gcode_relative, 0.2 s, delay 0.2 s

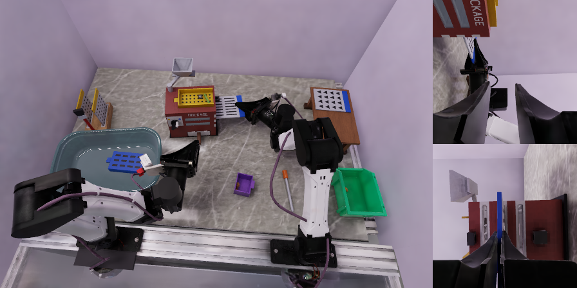R 500 -86 104, 68 74 -1, -2 0 -100, 4. L 257 55 191, 100 -1 0, 0 0 100, 26. Camera -104 -37 849, 49 3 -87, 7 -100 1

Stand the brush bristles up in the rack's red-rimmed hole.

T1 G91 G1 X-2.5 Y17.6 Z0.4 A0.0 B0.0 C0.0 S0.0
